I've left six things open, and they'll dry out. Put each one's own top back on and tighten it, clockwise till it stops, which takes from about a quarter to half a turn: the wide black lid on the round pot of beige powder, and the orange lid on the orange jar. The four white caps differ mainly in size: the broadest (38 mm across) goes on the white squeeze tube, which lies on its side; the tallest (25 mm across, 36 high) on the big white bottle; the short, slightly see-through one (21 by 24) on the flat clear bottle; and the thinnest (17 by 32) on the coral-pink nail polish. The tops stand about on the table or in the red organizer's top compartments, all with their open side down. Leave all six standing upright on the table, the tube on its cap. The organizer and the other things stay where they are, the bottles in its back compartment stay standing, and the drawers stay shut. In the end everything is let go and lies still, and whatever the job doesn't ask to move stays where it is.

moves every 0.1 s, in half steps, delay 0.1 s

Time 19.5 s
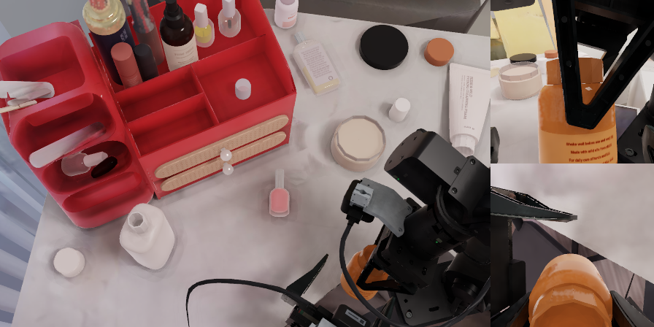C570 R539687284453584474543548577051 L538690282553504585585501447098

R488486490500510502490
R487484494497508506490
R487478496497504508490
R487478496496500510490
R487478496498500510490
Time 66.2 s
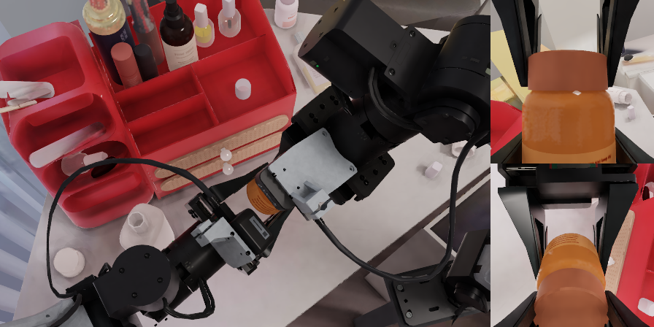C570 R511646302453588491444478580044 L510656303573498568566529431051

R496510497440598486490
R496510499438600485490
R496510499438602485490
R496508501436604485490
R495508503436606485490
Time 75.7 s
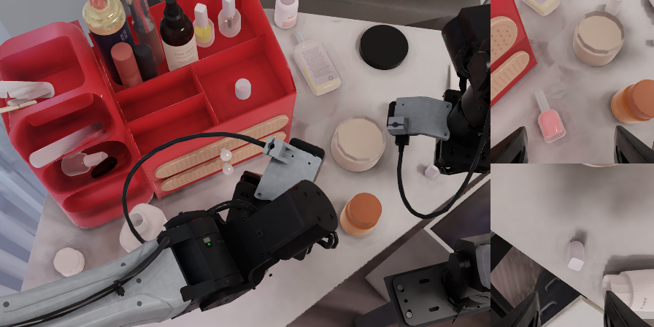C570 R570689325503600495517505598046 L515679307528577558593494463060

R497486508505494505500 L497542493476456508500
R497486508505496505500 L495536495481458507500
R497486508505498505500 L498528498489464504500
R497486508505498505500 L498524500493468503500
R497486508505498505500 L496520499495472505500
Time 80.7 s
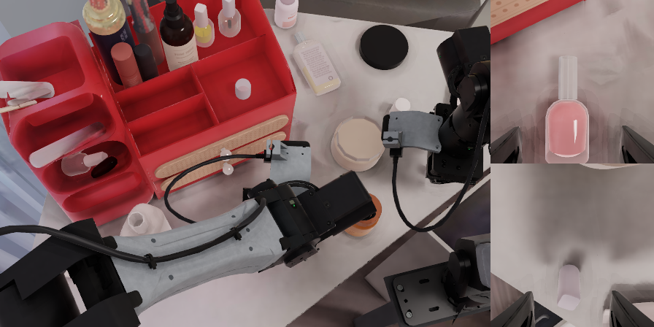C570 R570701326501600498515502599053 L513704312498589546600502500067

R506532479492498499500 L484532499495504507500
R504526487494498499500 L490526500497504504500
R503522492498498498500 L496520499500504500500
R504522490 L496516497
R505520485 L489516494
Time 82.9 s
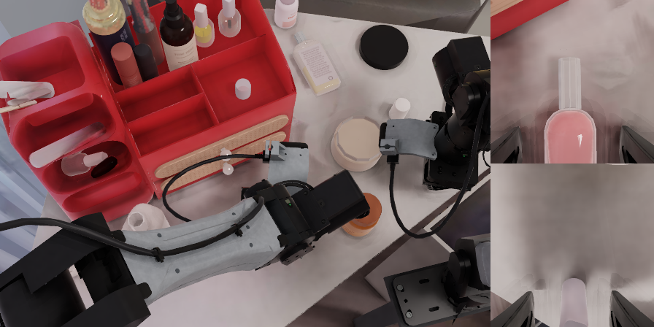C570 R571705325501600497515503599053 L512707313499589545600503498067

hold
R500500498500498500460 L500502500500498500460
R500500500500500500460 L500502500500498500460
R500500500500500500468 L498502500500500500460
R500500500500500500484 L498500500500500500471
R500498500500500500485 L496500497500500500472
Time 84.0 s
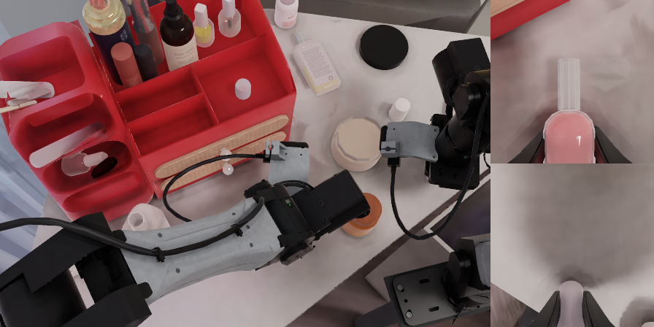C570 R571704323502600493515507599016 L512707313498589545600504498029

R464410543518480515490 L515434484520514491490
R455428527511474520490 L514446478524518492490
R450432518508472522490 L501464468525522498490
R440422518510466526490 L497472461529526499490
R434414517509462528490 L494472454533528496490
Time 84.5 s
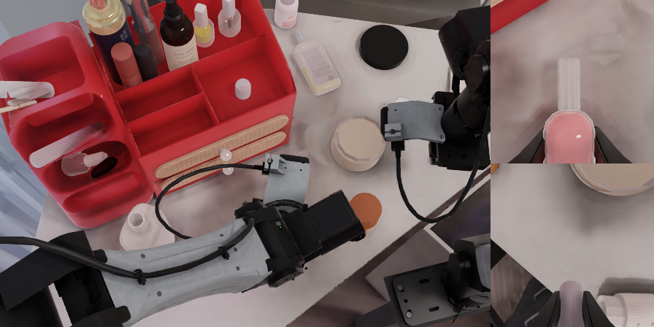C570 R565689326495600495503505600016 L511706307503586552599504487029

R443426515510468524490 L494464462529524495490
R443426513510466526490 L493456468531526495490
R440422506507462528490 L492452474532528491490
R448430509508468524490 L494454479527524495490
R444428507510466526490 L497444491525528494490
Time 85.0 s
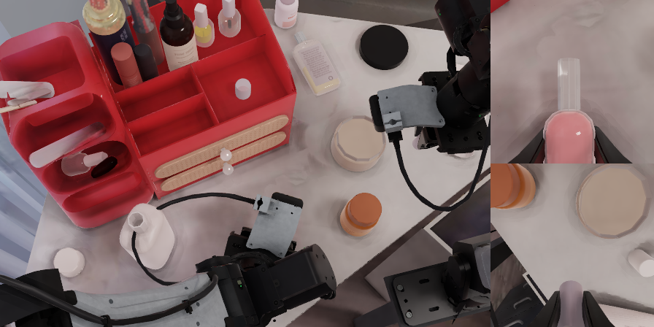C570 R556676327484599496483501599016 L508705299517576562595503470029

R441424502509462528490 L506432503526532490490
R449436503510468526490 L506438503521526494490
R445430499511466528490 L514426513519532493490
R443422490509462530490 L522416524520540489490
R435408487513456533490 L525400533524546488490
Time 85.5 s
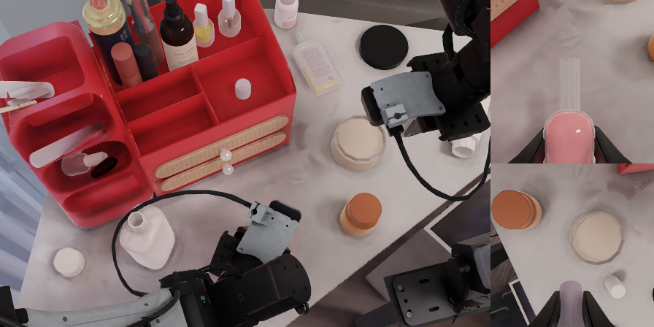C570 R550667326475597495468496595016 L509698300531568566590502456029

R432406484514454535490 L529394531530548491490
R433410476514452537490 L532404524532550493490
R436414471514452537490 L533412520534552494490
R441418466514452537490 L532418514534550492490
R442420460516452539490 L533420510535550488490
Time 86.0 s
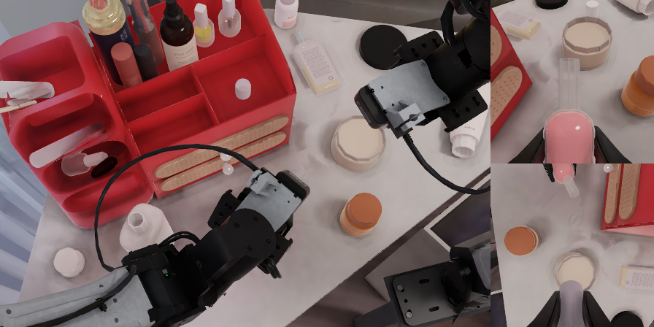C570 R539651322459591492444482581017 L514682309555551566574506434028

R445424454518454540490 L528422503537548486490
R448424448518454540490 L525424498537546484490
R454452451513466533490 L518432489535540486490
R458478460508476526490 L515440484529532487490
R463500467501486518490 L511450482524526490490
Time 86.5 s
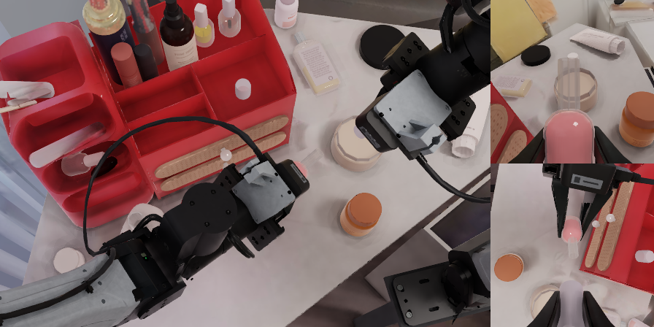C570 R531643315447584487432467565016 L516674313571534562561514422028

R473512471494492511490 L509452483520522489490
R480508476492496509490 L508458487516516491490
R489496484497500506490 L506456487516516489490
R495490491 L504452489518516487490
R499488496503500505490 L500454488520516487490
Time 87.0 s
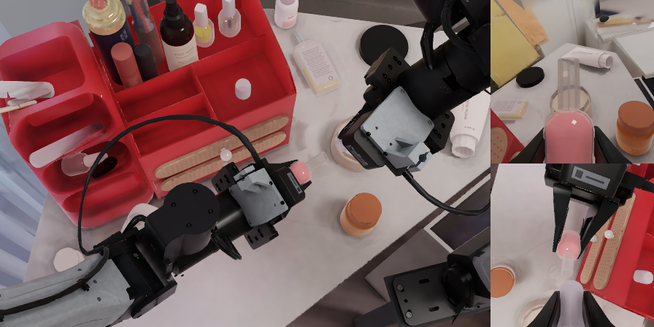C570 R527646313445582485430465562017 L517669312579523557554520418028

R500488500 L502460488518516491490
R500488498 L506464489511510494490
R498488498 L509462493507506493490
R498488498 L509460495508504491490
R498488498 L509460495508502491490
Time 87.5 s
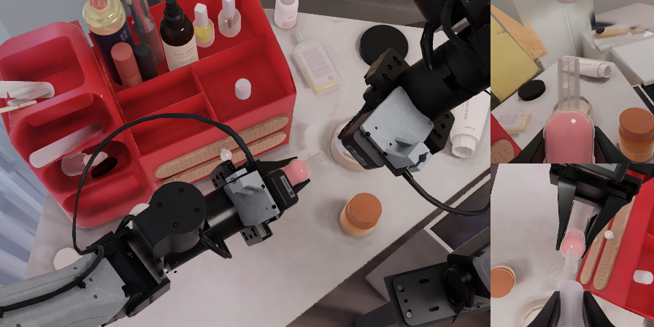C570 R527646313445582485430465562017 L517668312581519555551523417028

R498488498 L509460495506504491490
R498488498 L509462497506502491490
R498488498 L509462495506504491490
R498488498 L509462495505502493490
R498488498 L509464497505502493490
R498488498 L507462497506502491490
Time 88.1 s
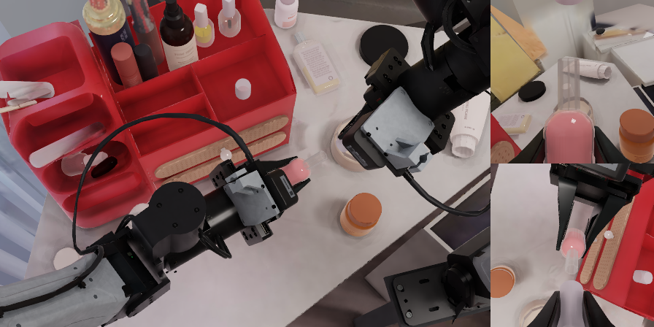C570 R527646312445582485430464562017 L517667312581518555551523417028

R498490498 L509462497506504491490
R496492499 L509464495505504493490
R496492499 L509464495505504493490
R496492499 L509462497505502493490
R498492500 L509462497505502493490
R496492499 L509462497506502491490
R496492499 L509462497506504491490
R498494500 L507464497505504493490
R498494500 L509464495505504493490
R498494500 L509462495505504493490
R498494500 L509462495505504493490
R496494499 L511448494508504489490
R496494499 L515432493511506486490
R498494500 L513440494510504488490
R498494500 L511446496508504489490
R498494500 L509452497508502489490
R498494500 L509458497506502491490
R498494500 L506464499505502493490
R498494500 L507464497505502493490
R498494500 L509462497505504493490
R498494500 L509462497505504493490
R498496500 L509462497506504491490
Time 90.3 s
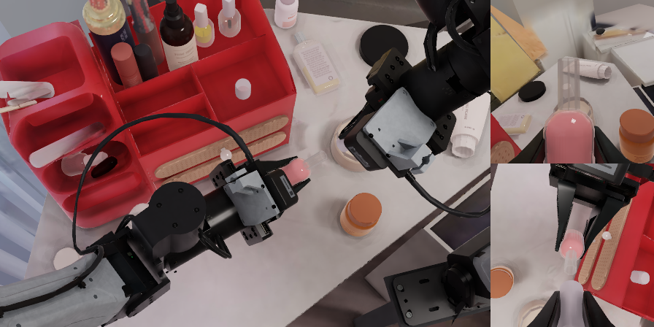C570 R527645312444582486430463561017 L517667312581518555551523417028

L509462495505504493490
L509462495505504493490
L509462495505504493490
L509462495505504493490
L509462495506504491490
L509462495505504493490
L509464495505504493490
L509462495506504491490
L509462495505504493490
L509464495505504493490
R496508501 L507476497503502494490
R494514501500496502490 L502486498503502496490
R494522499 L502494498500500498490
R497528495496496501490 L500500500500500500490
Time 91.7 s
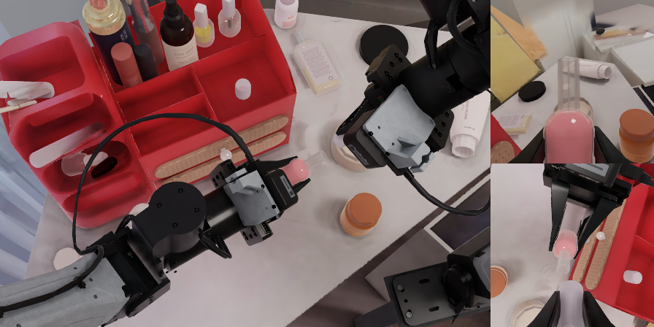C570 R526645313442581487431460560017 L517668312581518555551523417028

R499534494494496499490
R497534493494496499490 L502492498
R497536493494494499490 L502488498
R497536491494494499490 L502486498
R499534492494494499490 L502486498
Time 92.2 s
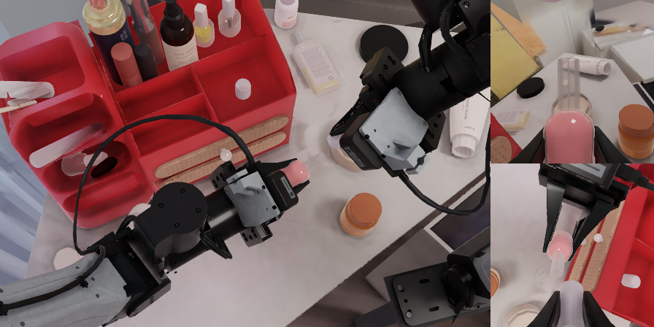C570 R525648314441579487430458558017 L517669312581520555551523417028

R500528490494496499490 L502486498
R502524490492498497490 L502486498
R504520490492500497490 L502486498
R503520492492500497490 L502486498
R503520492492500497490 L502486498
R503520492493500495490 L502486498
R503522492493500495490 L502486498
R503522492495500495490 L502486498
R503522492495500495490 L502486498
R503522492493500495490 L502486498
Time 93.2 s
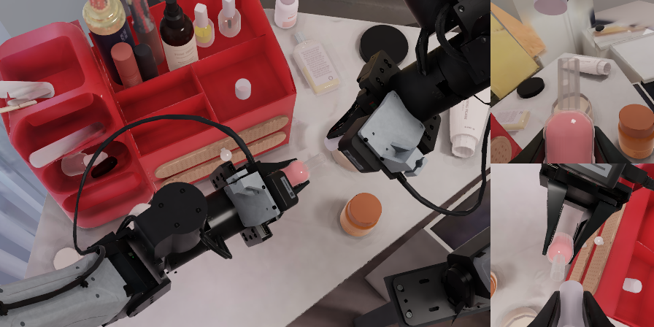C570 R524648314440579486430457557017 L517669312581520555551523417028

R503522492493500495490 L502486498
R503522492493500495490 L502486498
R503522492493500495490 L502488498
R501530492493498495490 L500486500
R499536492492498497490 L500488500
R497534491494496497490 L500488500
R495530491 L500488500
R495528491498496500490 L500488500
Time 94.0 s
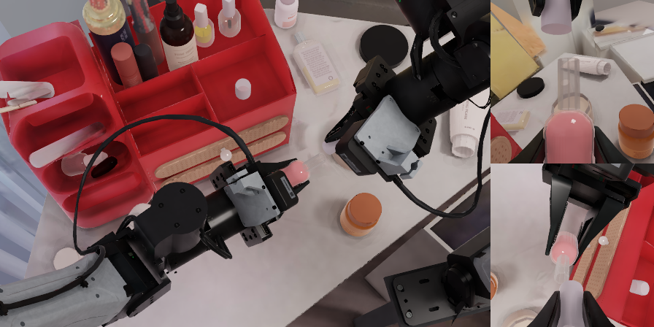C570 R524652314440579485430457557017 L517669312581520555551523417028

R495530491 L500488500
R498524489 L500488500
R500518490494498497490 L500488500
R501514492494498497490 L502490500
R501514494 L502492500
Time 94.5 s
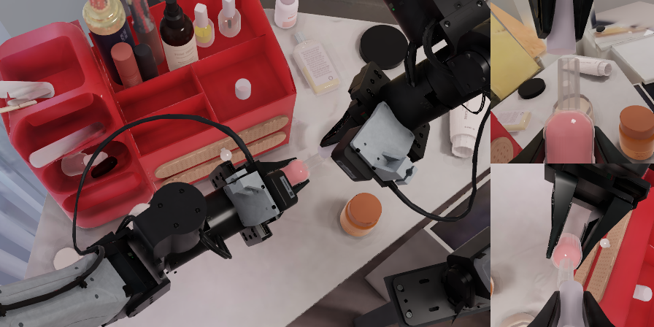C570 R523654313440578485429456555017 L516668312581519556551523417028

R501516494 L502494500
R501516494 L502494498
R501516494 L502494498
R501516494 L502494500
R501516494 L502494500
R501512494 L502494500
R501508496 L502494498
R500506498 L502494498
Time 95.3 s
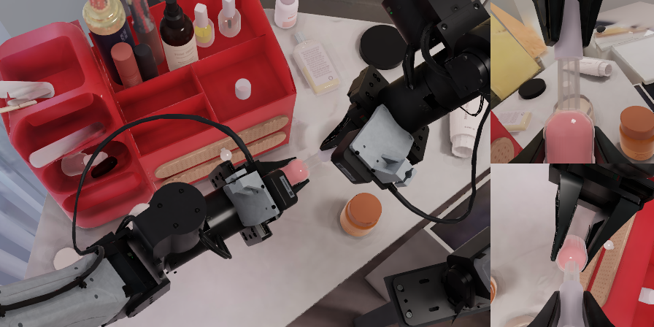C570 R523655313440578484429457555017 L516668312581519556551523417028

R500506500 L502494498
R500506500 L502494500
R500506500 L502494500
R500506500 L502494500
R500506500 L502494500
R502506500 L502494500
R502506500 L502494500
R502506500 L502494500
R502506500 L502494500
R492514499504496499490 L502494500
R487522496506492499490 L502494500
R485524495508490499490 L502496500
R492516499506494499490
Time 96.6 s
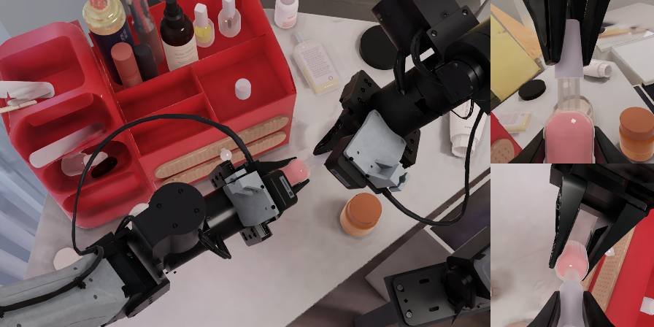C570 R521657312440578482427456552017 L516668312581519556551523417028

R496514499507496497490
R494514499509496497490
R492514499509494497490
R494514497508494499490
R492514497508494499490
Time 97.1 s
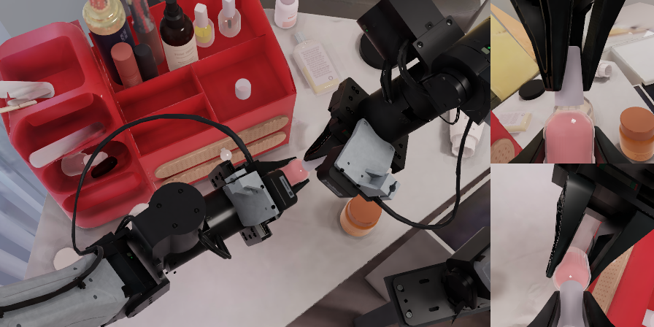C570 R519659311440578483425453547017 L516668312581519556552523418028

R493514495506494499490 L502496500
R495512493483520493490 L504494499
R497510491459544489490 L504494499
R497510491442566484490 L505492497
R497510491432576482490 L505492497
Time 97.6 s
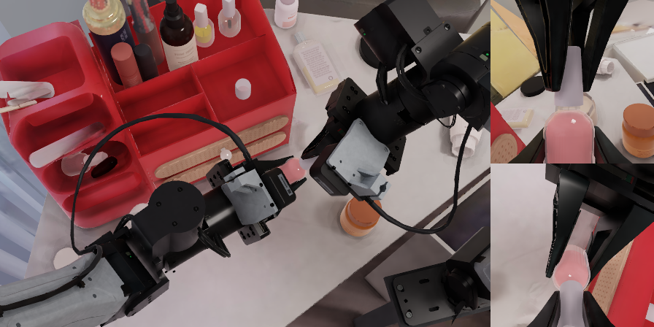C570 R518660312440579485430457557017 L516669312580520556552523418028

R497510491428582482490 L505492497
R497510491426584481490 L504492499
R497510491424586481490 L504492499
R497508491424586481490 L504492499
R497508491424588481490 L504492499
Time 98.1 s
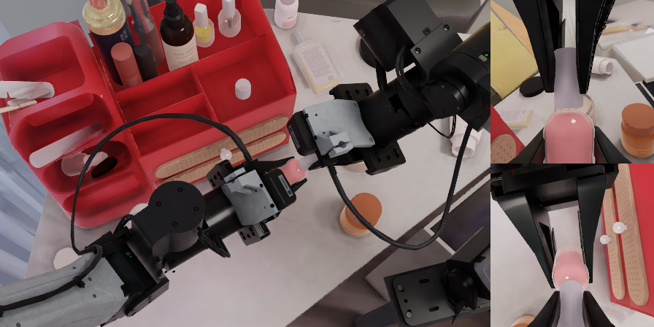C570 R518661313440578484471498596017 L516669312581520556551523418028

R497508493424588481490 L504492501
R499508494424588479490 L502494500
R499508494424588481490 L502494500
R499506494424588481490 L502494500
R499506494424588481490 L502494500
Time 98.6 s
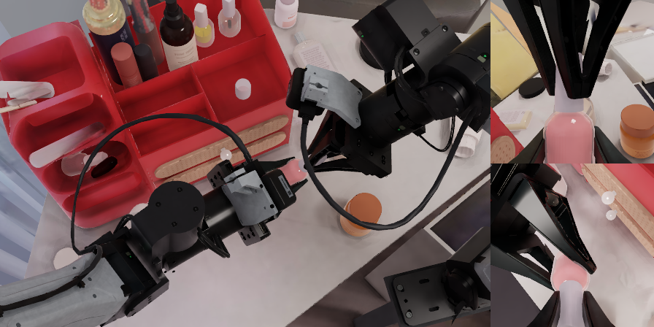C570 R518661313439578483524539589017 L516669312581520555551523417028

R499506494424588481490 L502494502
R499506494424590481490 L502494502
R499506494444566486490 L502494502
R499504494461542489490 L502494502
R499506494477522494490 L502492502
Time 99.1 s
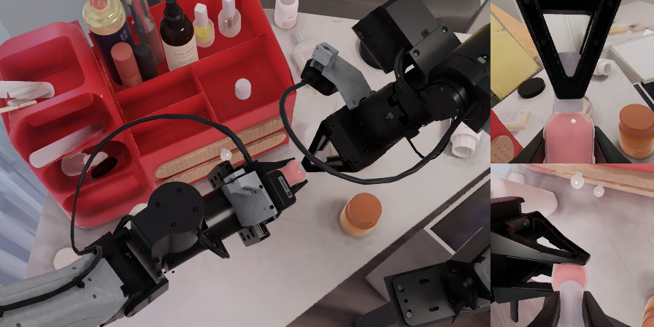C570 R519662313438577483560560553017 L516669312581519555551523417028

R499506496485514495490 L504494503
R499506496487510496490 L504494503
R499506496489508496490 L504494503
R499506496490506496490 L504494503
R499506496490506496490 L504494503
